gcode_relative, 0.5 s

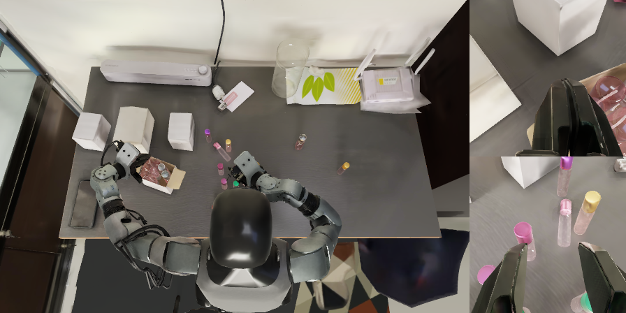R 286 34 116, 57 62 -54, 73 -69 -2, 35. L 311 318 93, 63 -55 -56, -67 -75 -2, 0. Camera -31 16 1053, 35 2 -94, 4 -100 -1

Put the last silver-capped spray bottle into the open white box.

T1 G91 G1 X10.9 Y-41.9 Z-6.6 A-1.4 B0.1 C-7.0 S35.6
T2 G91 G1 X-0.6 Y0.4 Z-0.4 A0.1 B-0.2 C0.0 S0.4
